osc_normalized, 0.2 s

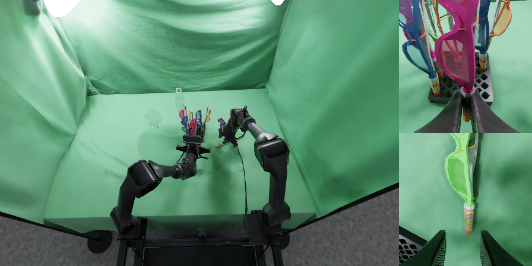R 390 -137 63, 2 23 -97, -90 -42 -12, 28. L 381 8 74, 90 -10 -43, -12 -99 -2, 9. Camera -170 -18 1026, 53 0 -85, -2 -100 -2

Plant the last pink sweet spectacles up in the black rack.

[0.006, 0.004, -0.014, 0.004, 0.019, -0.015, 0.43, 0.035, 0.014, -0.007, -0.001, 0.003, 0.019, 1.00]
